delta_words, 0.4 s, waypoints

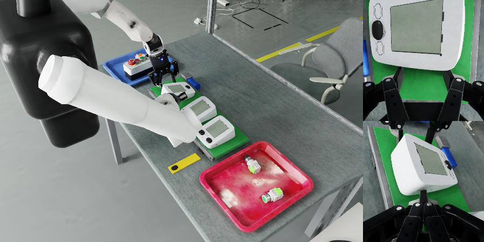R -25 807 967, 19 59 78, 87 -47 15, 0. L -61 817 1085, 27 95 -13, -84 17 -52, 63. Camera 870, 0 69 72, 100 0 0

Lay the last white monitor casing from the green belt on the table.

R left 4 up 22 away 5 tipaway 1 ccw 1 open 1 L right 4 up 19 near 11 tipnear 1 cw 1 close 1
